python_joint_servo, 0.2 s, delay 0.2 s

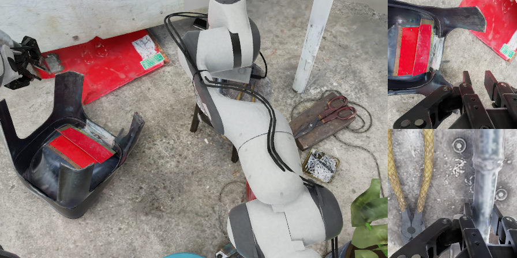R joints 33 47 -13 -49 7 95 22, 687 26 286, 1 -3 -100, -1 100 -3, 27. L joints 30 -17 -6 -121 -13 118 128, 507 488 429, 31 -5 -95, 94 -16 31, 24. Camera 82 -26 1226, 41 9 -91, 22 -97 0
right.servo_j([0.570, 0.819, -0.225, -0.862, 0.121, 1.663, 0.377])
right.gripper.move(0.027)
left.servo_j([0.532, -0.288, -0.103, -2.105, -0.227, 2.059, 2.227])
left.gripper.move(0.024)

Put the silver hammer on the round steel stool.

right.servo_j([0.578, 0.809, -0.228, -0.873, 0.108, 1.658, 0.385])
right.gripper.move(0.000)
